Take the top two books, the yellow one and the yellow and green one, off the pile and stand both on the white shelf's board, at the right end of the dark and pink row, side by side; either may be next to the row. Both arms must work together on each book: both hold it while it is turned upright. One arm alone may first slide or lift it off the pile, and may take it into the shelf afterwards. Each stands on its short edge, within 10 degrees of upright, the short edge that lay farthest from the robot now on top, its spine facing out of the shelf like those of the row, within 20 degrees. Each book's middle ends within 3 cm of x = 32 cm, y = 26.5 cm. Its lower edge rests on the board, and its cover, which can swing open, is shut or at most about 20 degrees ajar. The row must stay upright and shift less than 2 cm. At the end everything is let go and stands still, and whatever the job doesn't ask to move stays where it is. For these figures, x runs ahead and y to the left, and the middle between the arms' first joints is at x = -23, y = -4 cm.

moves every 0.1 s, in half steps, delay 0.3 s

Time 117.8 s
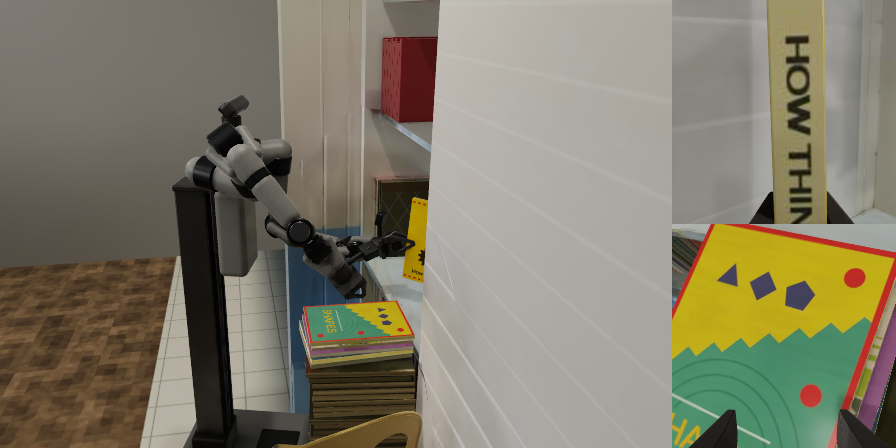C520 R517669594545574551546530416038e437573602 L564667677587474457455499411014e450677743

R494510495486516524500 L474492608496472491490
R493514496486514524500 L474484613496472489490e445510485
R495528493486512520500 L477486616498472490490e445510472
R495538493488510514500 L474488613496472491490
R495550493492508512500 L476488600496476489490
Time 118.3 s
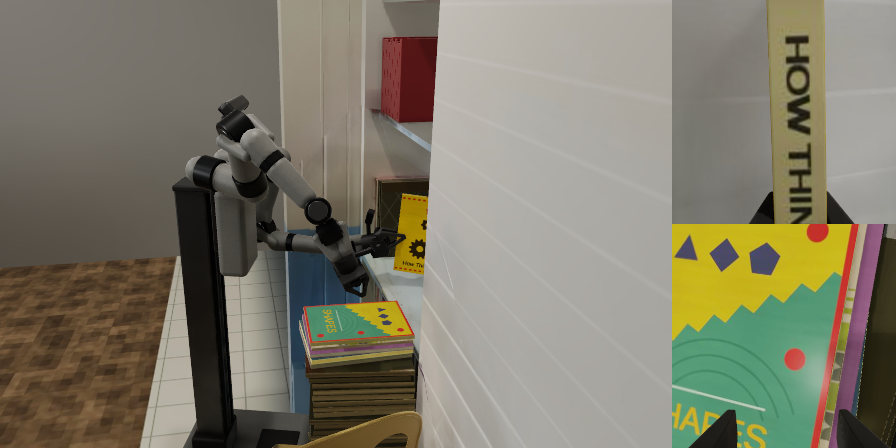C520 R518669593534587535528526408038e442567608 L559672707595474484483498401014e434681743

R496556494493508510500 L479486599496476489490e473502469
R498558495494506508500 L482486594496480489490e480502456
R494560495494506508500e513542480 L484488580494484490490
R496554496495506506500e508540479 L489486562496488491490
R496546498497506505500 L493486559498490490490
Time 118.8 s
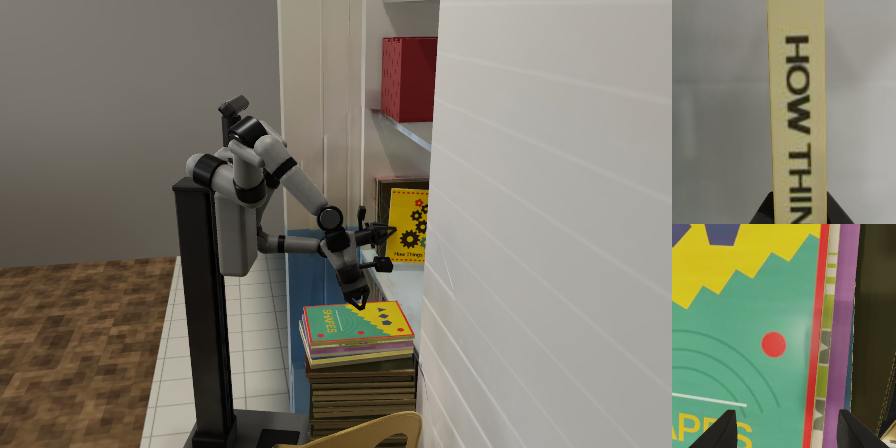C520 R517679592526593526519522404038e449572608 L554677736596472507506497400014e424683738

R496530496498504504500 L493490550498494490490
R500516496 L494490542499496493490e503500486
R503506495 L496484529502500492490e503500486
R502502496 L495480522502500492490
Re491508491 L497484514502500492490
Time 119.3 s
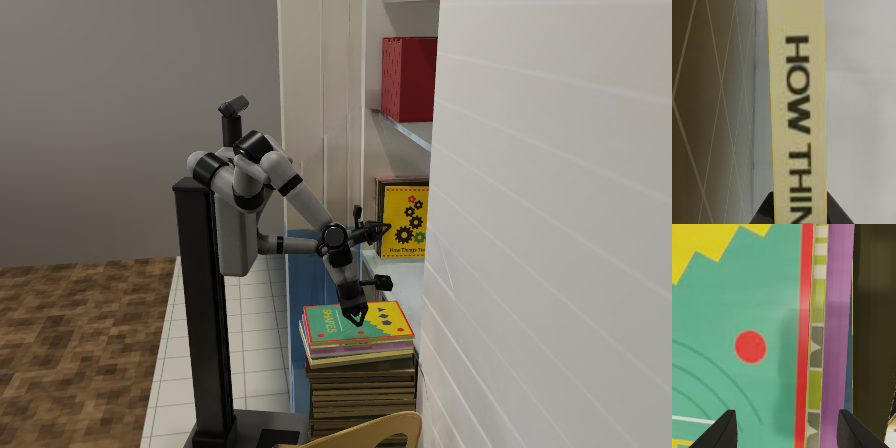C520 R516690592522595523516520403038e452579605 L551680752594472517515493401014e422683736

R504498497e489508490 L499488506502500492490
L500496500504500493490
R503498495 L502498501504500493490
R501498494 L504500502504500493490
R503498495 L504508502
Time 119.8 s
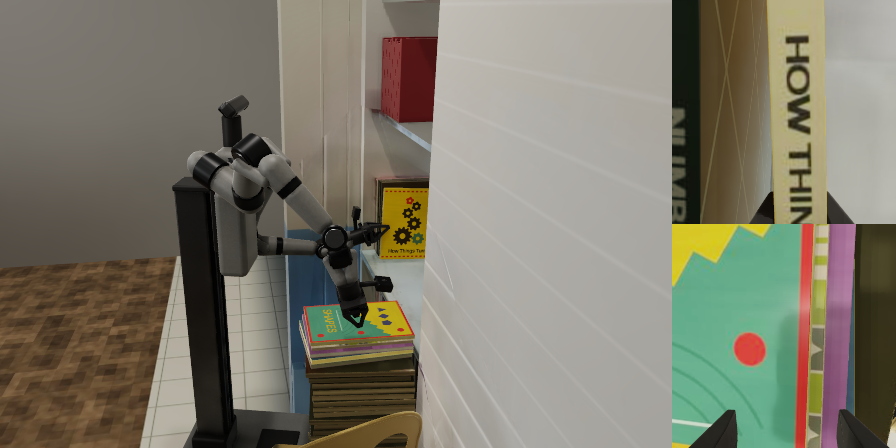C520 R516691592522595524515521403038e451581604 L550683756594472517516492402014e422683734

L504508502
L502508501
Re493506492 L501504503
Re493506492
hold
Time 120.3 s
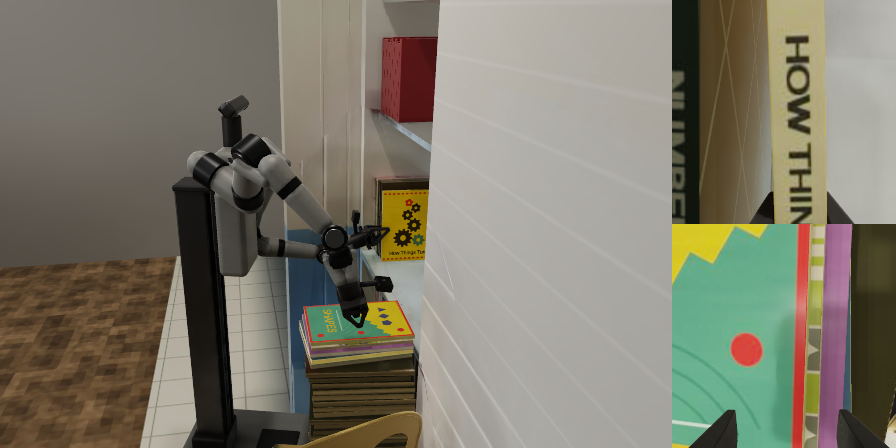C520 R516691592522595523515520403038e451581604 L551685756593468517515493401015e424683735

hold
hold
L502506501
L500510500
L500512500
L500514500
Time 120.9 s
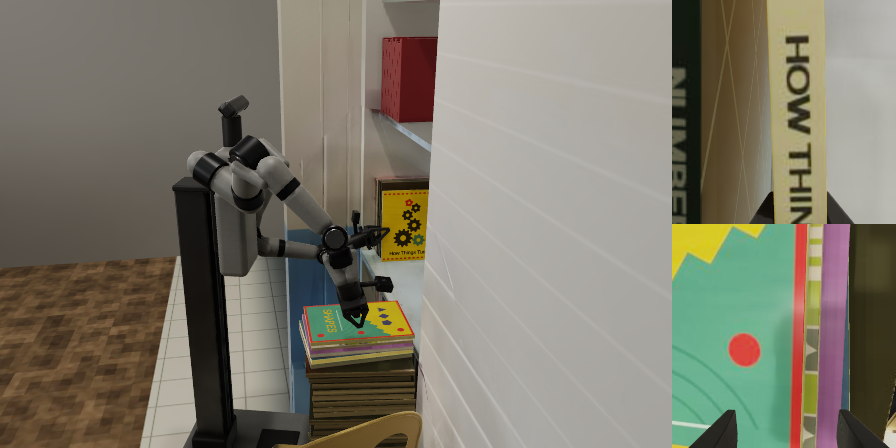C520 R517691592522595523515520403038e450582603 L551685756593468517515493401014e425683735

L500514500
L498514499
L498514499
L498514499
L498514499
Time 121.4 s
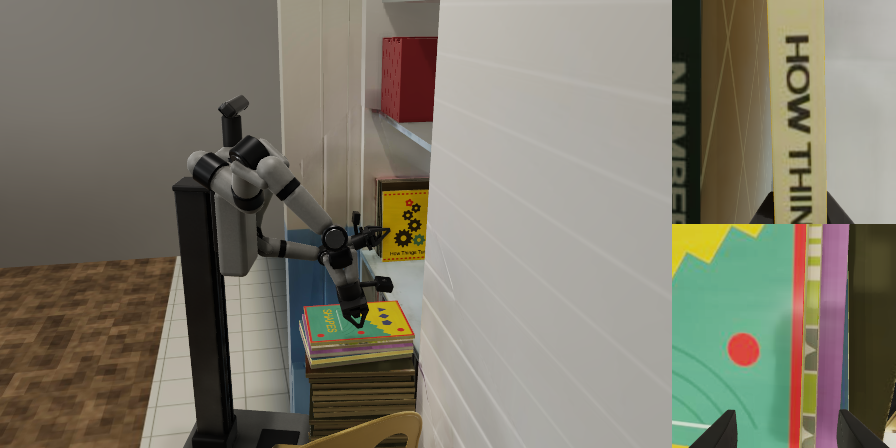C520 R517691592522595523515520403038e450582603 L551686756593466517515493401015e426683735

L498514499
L498514499
L498514499
L498514499
L498512499
R502508501 L498510499499500502514
R504516502499502502500 L499508497499500502511
R509528505 L497506496499500502510
R508540506502504501500 L498498495
R505540507 L484496492
R502536505e501534489 L468498493
R503528504e497532487 L452502489
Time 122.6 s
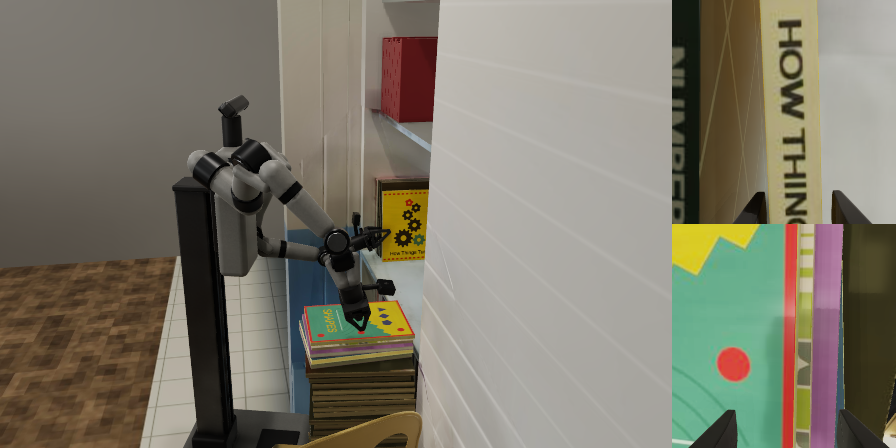C520 R518694592523595522514519403038e451585602 L551687756593467517515492401024e425683735

R501524503 L444504487
R496522503 L442510468501508507500
R499516502 L443518453503516513500
R504510502 L446532421504528522500
R505508503 L450542396506538528500
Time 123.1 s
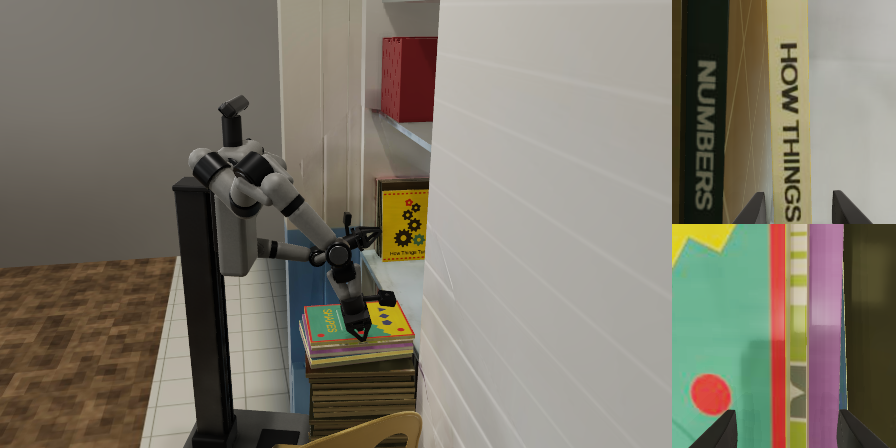C520 R519702592522595522513519403038e452591600 L542686754593467517515491402025e417682733

R503504508e492512494 L451544385503542529532
R502502510e490510493 L451544392501542530532e449480561
R499502524 L460530401488536532518e464482567
R494502538 L468518412476532535500
R492500556 L475504420467528535500
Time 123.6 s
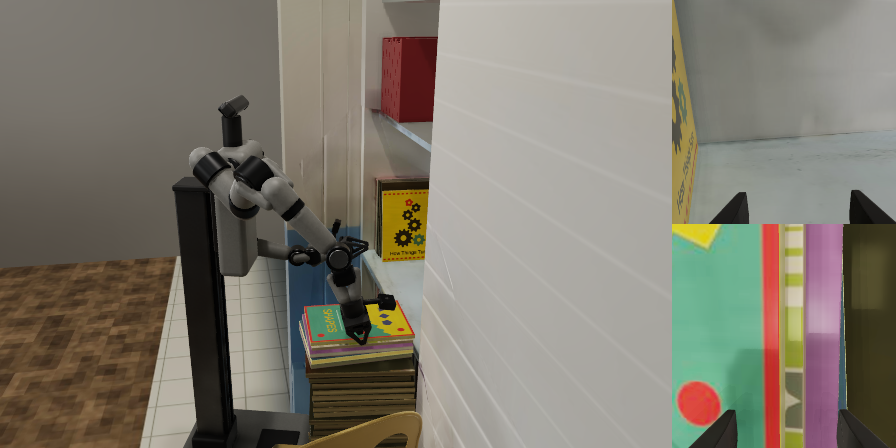C520 R519703592523595521513519403038e452593600 L530695732599487489489494401046e400679738

R493500562 L479502422464526536500e502492548
R494500564e487510491 L478502424462524535500e517496556
R493500566e483514489 L481502423464526536500
R492500561 L483496424462526535500
R490502555 L483494424462524535500e536506527
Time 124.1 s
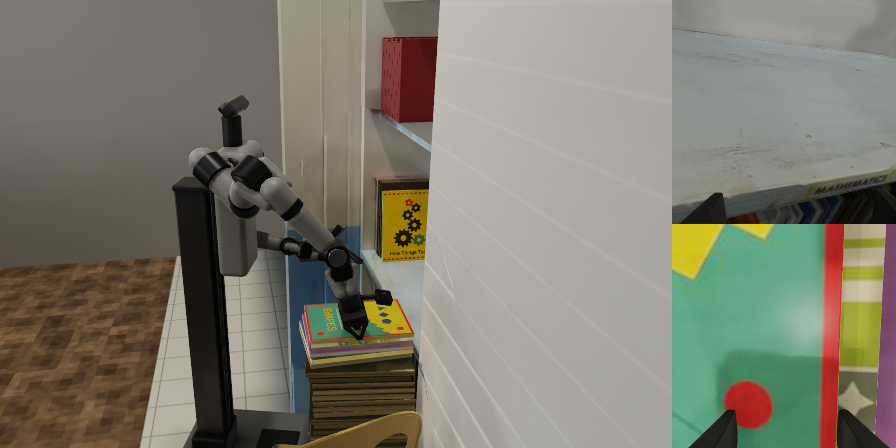C520 R517704600522595519513517402038e451593599 L522700710592511463470461413055e396676749

R494494538 L483496424462524535500e544506529
R497486519e486506493 L483500427465526534500
R500474504e479504489 L479506427464526536500
R503462499 L480502425463524537500
R504470500 L484496425461524536500e547514486
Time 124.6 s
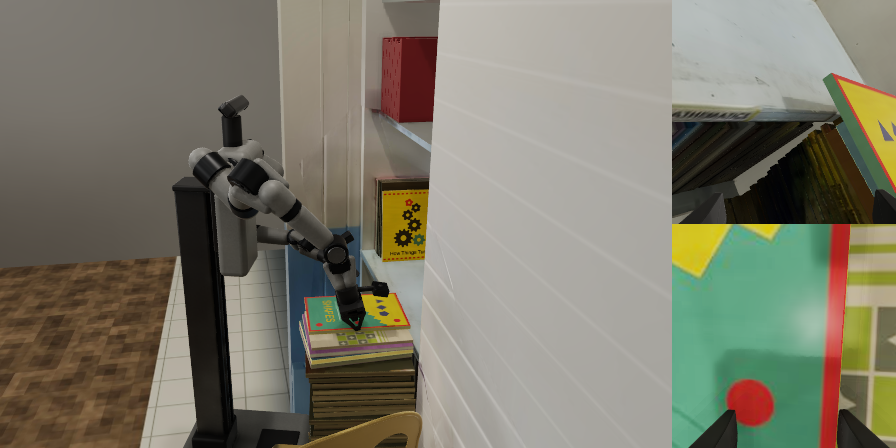C520 R516704611522595521513518402038e448594598 L518700691576521438472425440055e404677754

R503484504 L485496423461524536500e551512483
R496498507 L484500425464524536500
R494502508e492512494 L484496425463524533500
R494504508e490516493 L488502436468518519500
R499502506 L493506447472510506500
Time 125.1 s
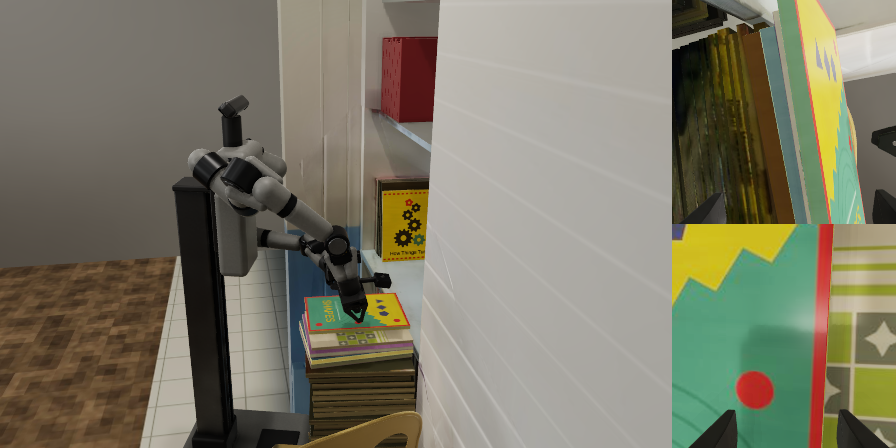C520 R518697610524595520513518402038e445593596 L513702672552518417493403475055e414680751

R498502504 L494506463481506497500
R498500504 L496504478490502493500
R498500504 L501500489496500494500
R500500504 L499500493
R500500504 L499496497
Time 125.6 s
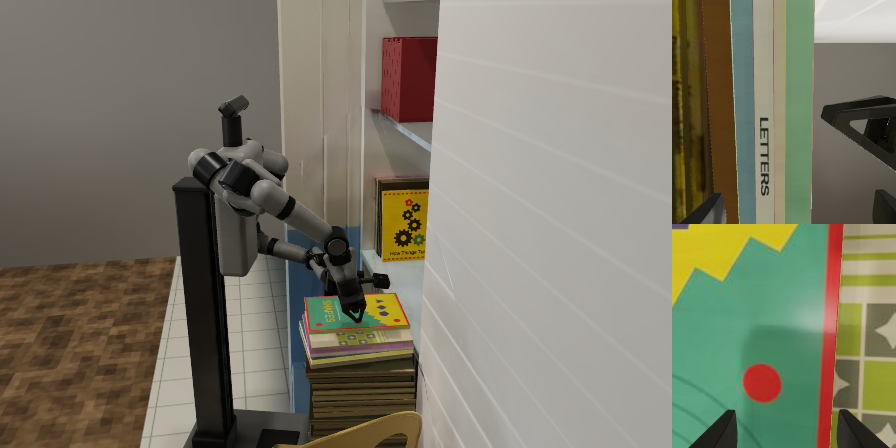C520 R517697610523595522513519403038e444595595 L511704659542502409503400499055e421682745

R499500506 L499496497
R499500506 L499496497
R500500504 L499496497
R500500504 L499496497
R499500506 L499496497
R499500506 L499496497
R500500504
R500500504
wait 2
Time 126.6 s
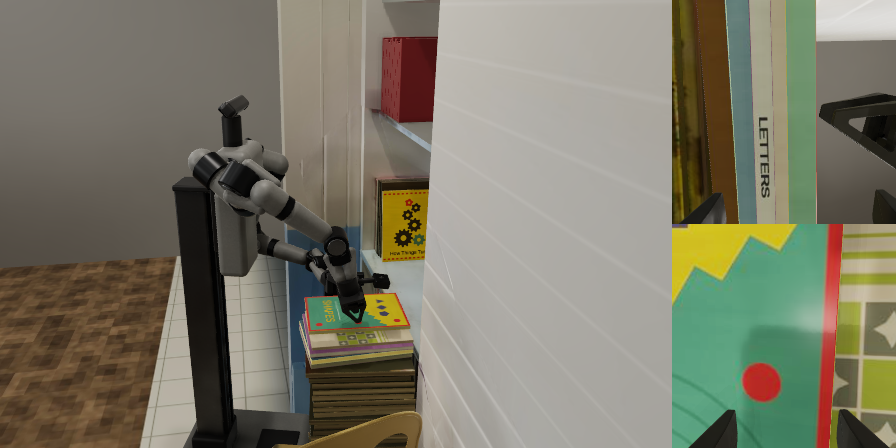C520 R517697610523595522513519403038e444595595 L511705658541500409501400500055e421682745

hold
R500496496502500501528 L501500494
R501492489504500500528 L505498487
R502480474509502500515 L509498473500502500500
R505472460513504500500 L511502465500504500500
R510466454516504499500 L511502465500504500460
R507464454516504499500 L512502472500502500460
R503466454515504501500e488504494 L508502484500500500460
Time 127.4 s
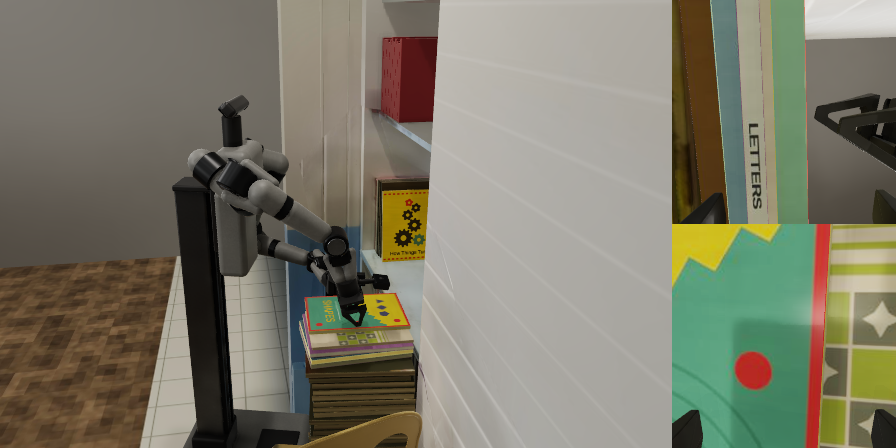C520 R516696607522594525512523404065e442595595 L511704654540500408500400500055e423682743

R505466455517504502500e493504496 L504502493499500502480
R505466460518504500500 L502500496499500502490
R500466464516504499500 L501500498500500500490
R485470477520504501500 L499500497500500500490
R476470481522506500500
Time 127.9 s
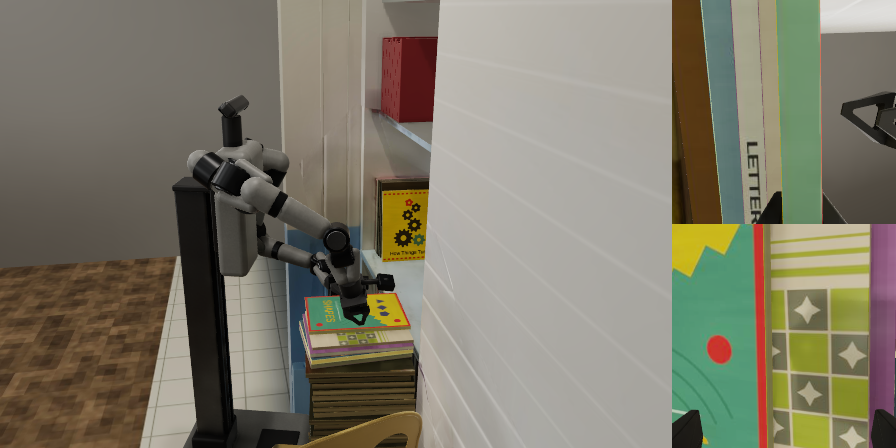C520 R518687596522590538509537407065e440595594 L513704650539500408500400500010e427682740

R471470490525506499500 L501494498
R471468492523506498500 L500486500
R472466493523506498500 L501468498499504502490
R473464495523506498500 L502452496497506501490
R474464494523506498500 L511440483491516500490
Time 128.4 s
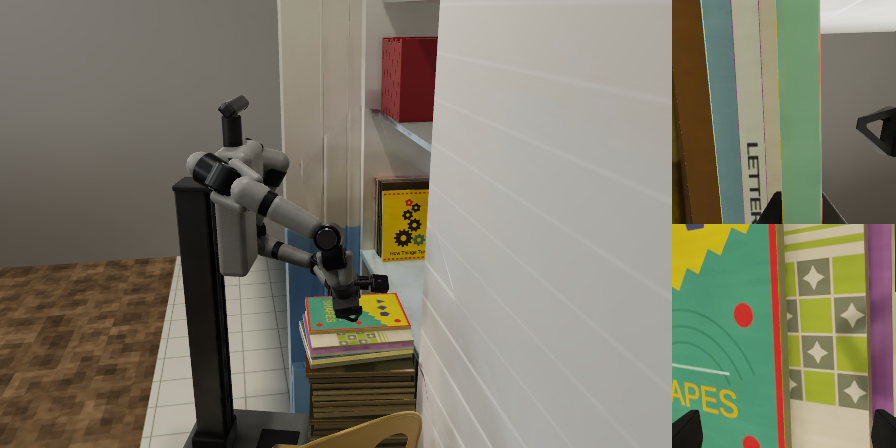C520 R512680591523582552504553415065e436594593 L513704649539500408500400500010e427682740

R472464493523504498500 L518430469487524500490
R472464493523504498500 L532424458484530496490
R471466492523504498500 L537424454482534495490
R471466490521504499500 L539422459480534499490
R470466489521506499500 L540414466480532499490
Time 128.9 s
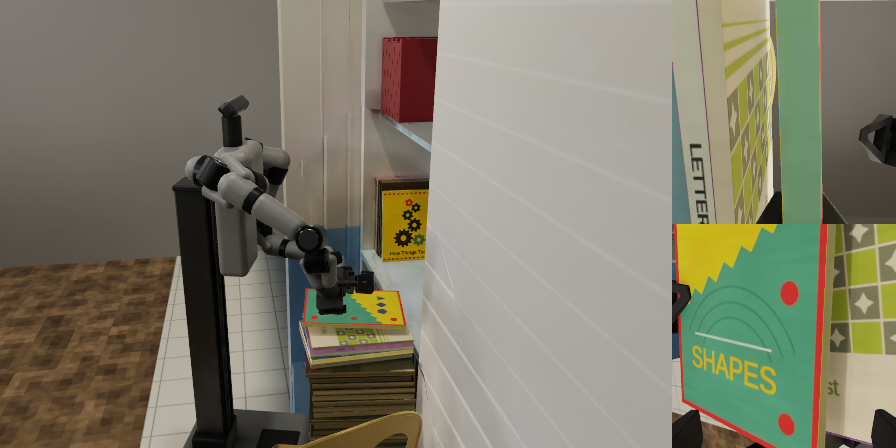C520 R503673589526569568500570429065e431591593 L514697646527501404503400499010e435681739

R479472498523506498500 L546404481478526500490
R485480503525506499500 L548400493477522502490
R496492516529506501500 L543412499479518501490
R503500524529506504500 L534424499484514501490
R510508534533506501500 L517446497486508502490
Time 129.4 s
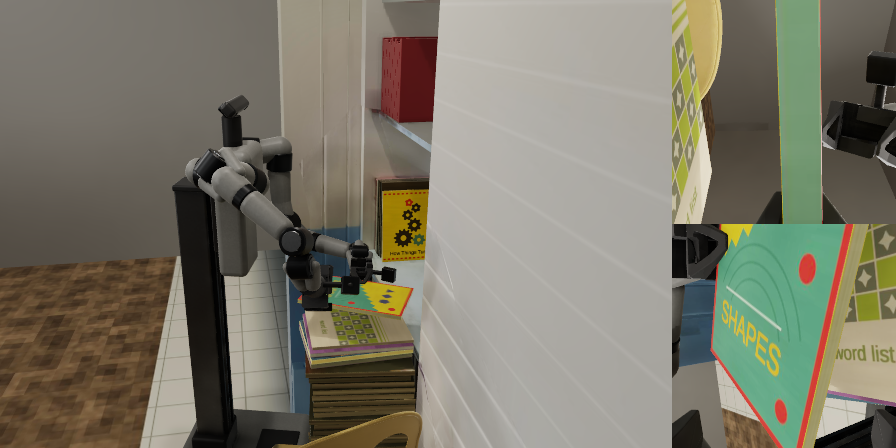C520 R497666589530554579497583445065e430588594 L522684639500492400506401508010e460673735

R509508531533508501500 L508462497488504501490
R509506531533508501500 L501474498491502500490
R510506530531506500500 L500478500493502501490
R507504522524506501500e485556490 L502476501493502501490e509492509
R502506514517506502500e485546495 L502476501493502501490e510492512
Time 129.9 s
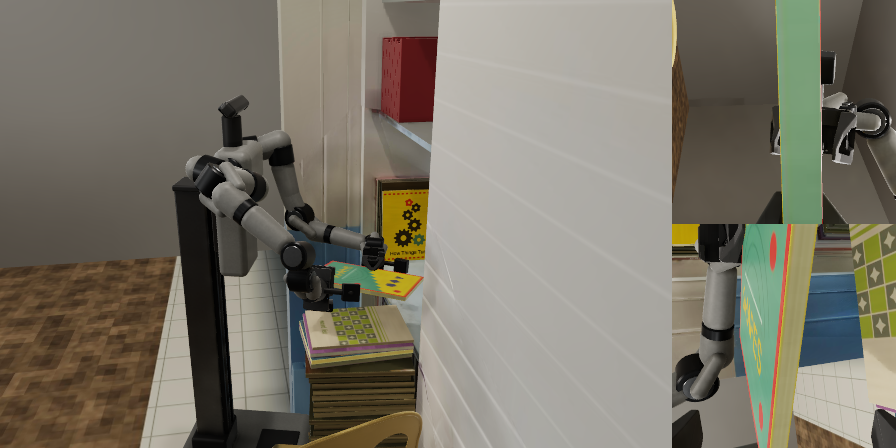C520 R499665595533533588494594467065e430597591 L528675639492486401507401514010e470666733

R502502505509502500500 L503478499493500501490
R504496500 L504478500491498500490
R504496497 L503478499491500500490
R498498499e504490502 L503478499493500501490
Re504488502 L503480499493500501490
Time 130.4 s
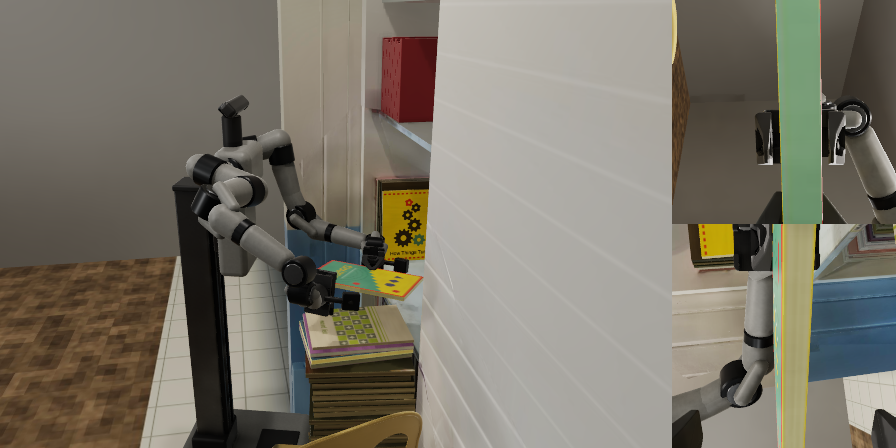C520 R500667600536520591492598482065e428607589 L528675639491486401508401514010e471665734

L503480499493500501490
L503478499493500501490
L503480499493500501490
L503480499493500501490
L503480499493500501490
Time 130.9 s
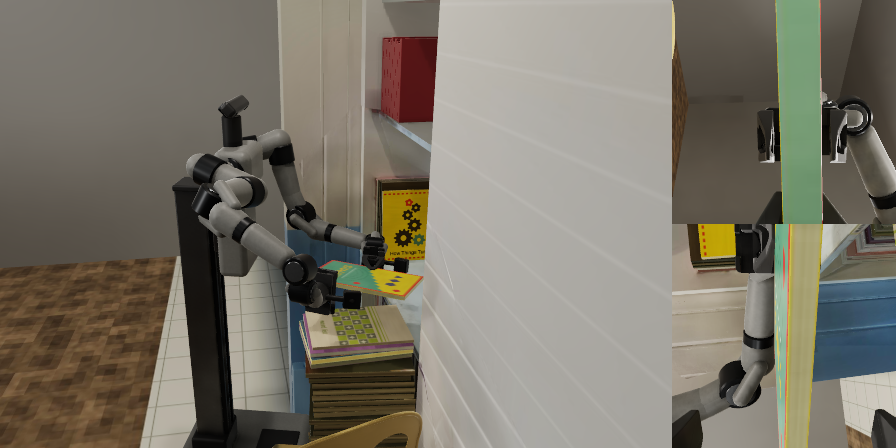C520 R500666599536521591492598481065e428607590 L528675639491485401508401514010e471665734

L503478499493500501490
L503480499493500501490
L503480499493500501490
L503478499493500501490
L503478499493500501490
L503480499493500501490
L503478499493500501490
L503478499493500501490
L503478499493500501490
L503478499491500500490
L503478499491500500490
L501484498
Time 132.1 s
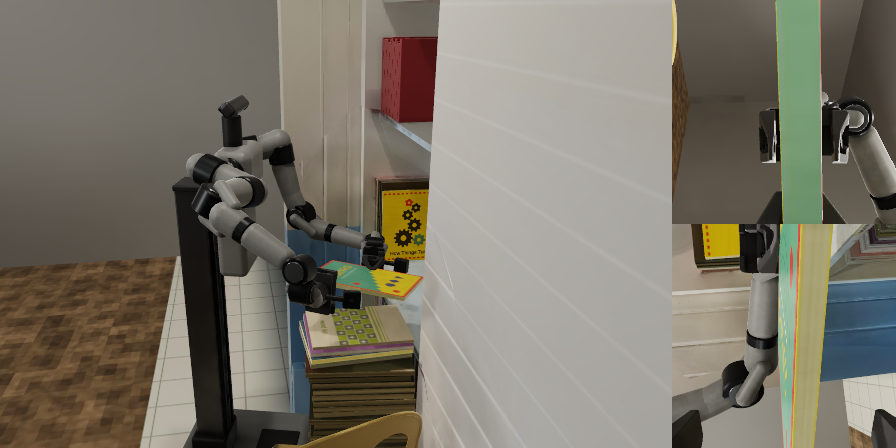C520 R500666599536520591492598482065e428607590 L528675639491486401508401514010e471665734

L501488498
L501486498
L501486498
R504504509500500500486 L501486498
R509506518500500500486 L501486498
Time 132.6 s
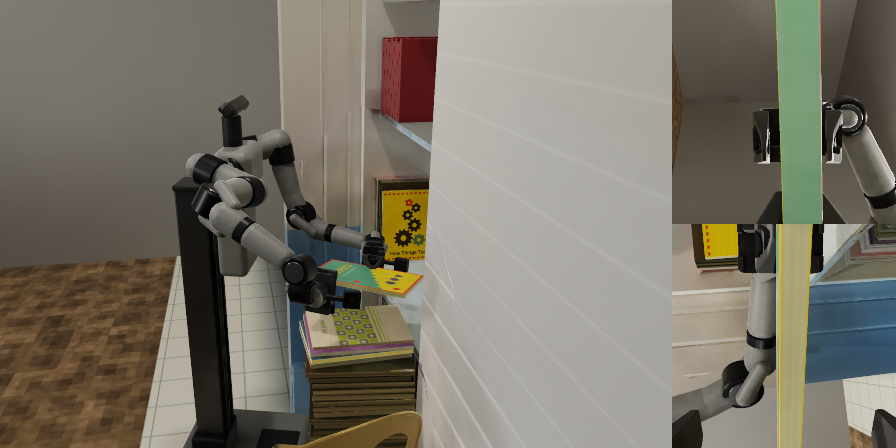C520 R500666599536520591492598482065e428607590 L528674639492484402508401515010e471665734

R513510531498500499493 L501486498
R519510543 L501486498
R519508541500500500460 L501486498
R520502535501500498460 L501488498
R510502521498500499464 L501488498
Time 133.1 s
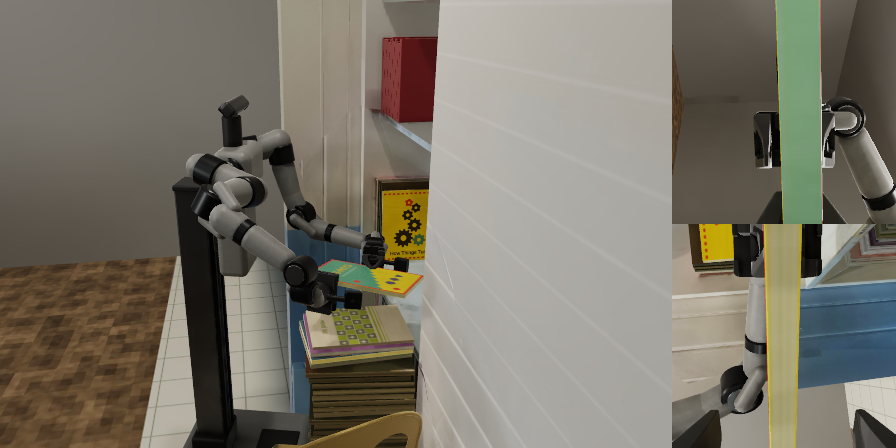C520 R502668603537520591491598482050e428608589 L528674639492484402508402515010e471665734

R504502511500498500485 L500488500
R499504506497496501490e498506499 L501488498
R500504504498498499489e500496500 L499490497e505496507
R503498504496498498489 L497490496
L500486496
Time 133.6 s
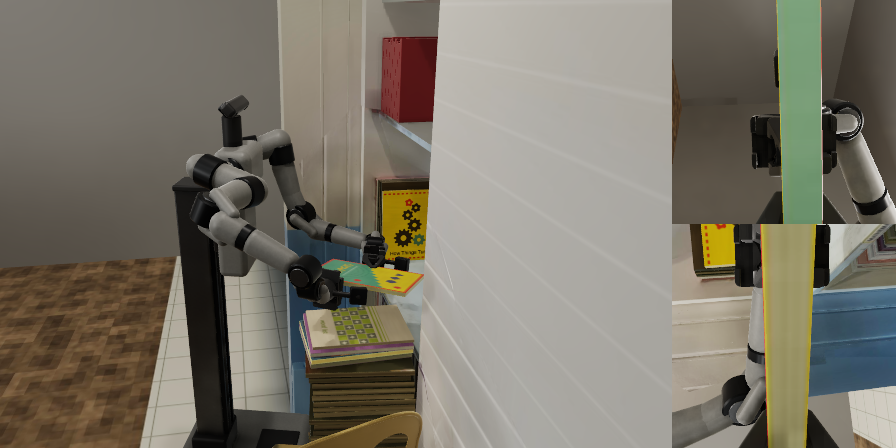C520 R505668609537518591492598484011e426611589 L528674639492483402508402516011e471665734

R500502504495498493490 L499486497495500493490
R502502505493498487490 L501484498493500487490
R504502506490498475490 L504476500491500473490
R507500508487496464490 L508470502488500462490
R510496507485496459490 L510464503486500457490
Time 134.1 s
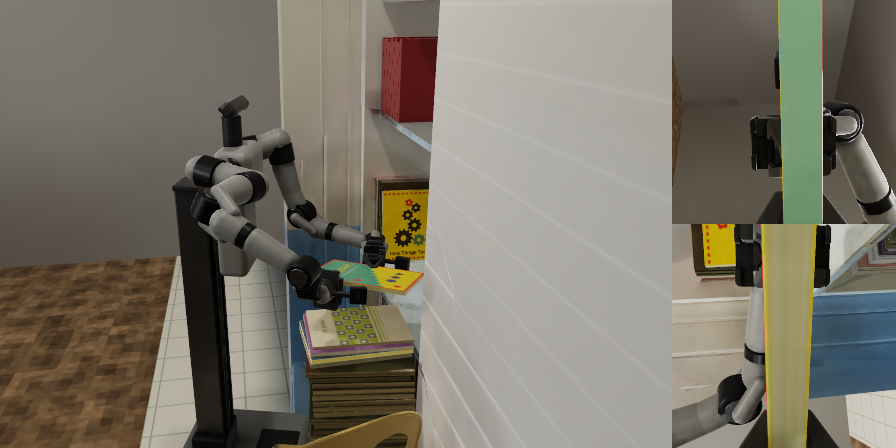C520 R505668609538518591496598482011e427608589 L529673639492483402505402517011e472664736

R512496508485496459490 L512462504484500456490
R515496510486496457490 L512462504485500454490
R515498510486496457490 L511466505487500455490
R516500508485496459490 L509468505487500455490
R518500509485496459490 L511468505487498455490
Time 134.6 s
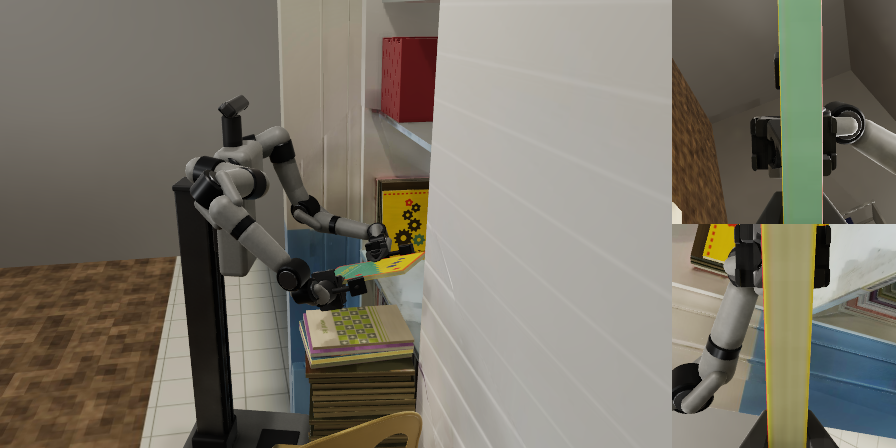C520 R507669610543513590529592473011e427600591 L532668641486477404472408526011e475661740

R518504509485494459490 L510472507487498455490
R519506507485494459490 L508478506489498456490
R521506506483494458490 L506482505486496457490
R523506507483494458490 L507486504486496457490
R524506506485494459490 L506488505486496457490
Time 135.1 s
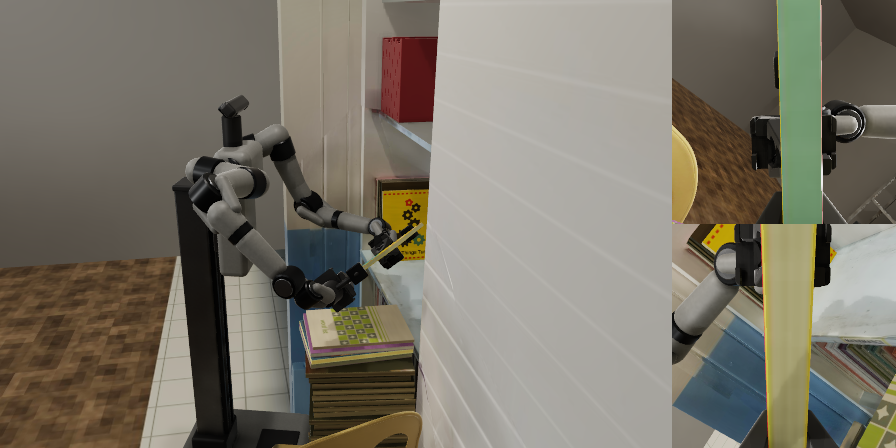C520 R512668611544507590562570464011e427603590 L535662642478473406438429535011e478658743

R525506504485494459490 L507488504488494458490
R529500506486494457490 L507486504486494457490
R529498504486496457490 L506486501485494459490
R527496505487496460490 L506488501487494460490
R529494506487496460490e504584522 L506488501486494461490
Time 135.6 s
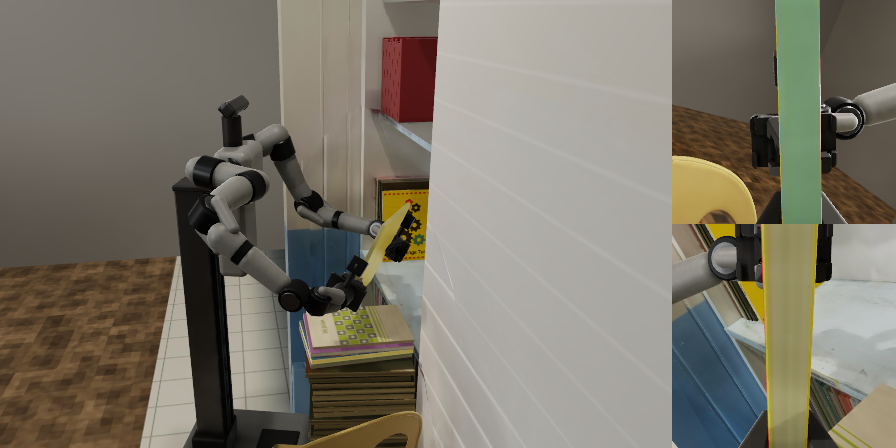C520 R518668612541503591584536460011e425617590 L537658645471471409415464539010e478658742

R524492506489496470490e508564520 L507486499489496470490
R518494505495498479490 L504490497492498480490
R510496503498498490490 L502494496496498491490
R505492503 L501494494
R504494502 L500494496
